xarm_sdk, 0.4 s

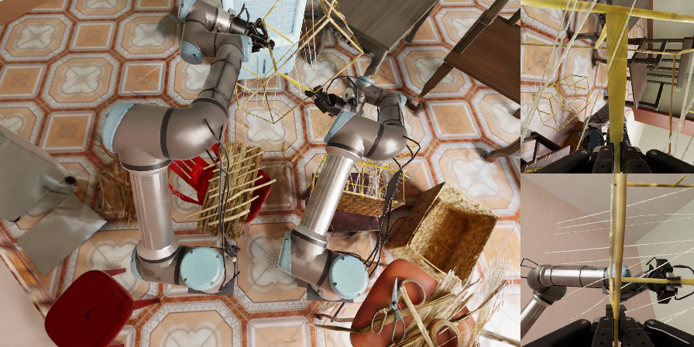R 642 -105 678, -12 80 59, 97 21 -9, 7. L 769 50 772, 8 -89 -46, 19 -44 88, 8. Camera -22 58 1471, 38 0 -93, 6 -100 2
right.set_servo_cartesian([641.5, -105.3, 678.1, -8.5, -53.7, -71.1])
right.set_gripper_position(65)
left.set_servo_cartesian([768.7, 50.1, 772.0, 117.5, 7.8, 9.2])
left.set_gripper_position(76)

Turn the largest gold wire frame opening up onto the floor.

right.set_servo_cartesian([641.7, -105.2, 679.2, -8.7, -53.7, -70.8])
right.set_gripper_position(0)
left.set_servo_cartesian([767.8, 50.5, 772.9, 117.7, 8.2, 9.2])
left.set_gripper_position(349)
